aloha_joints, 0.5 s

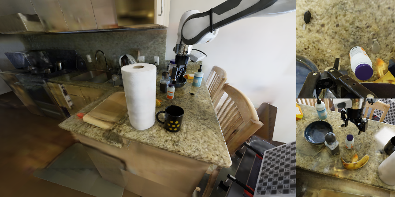R joints 12 13 -10 -99 5 113 -10, 629 43 127, 2 4 -100, -18 98 3, 88. Camera 280 559 378, 67 -52 -53, -63 -78 -2
[0.210, 0.227, -0.175, -1.725, 0.085, 1.971, -0.182, 1.00]

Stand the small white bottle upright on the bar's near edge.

[0.222, 0.400, -0.176, -1.480, 0.068, 1.879, -0.136, 1.00]
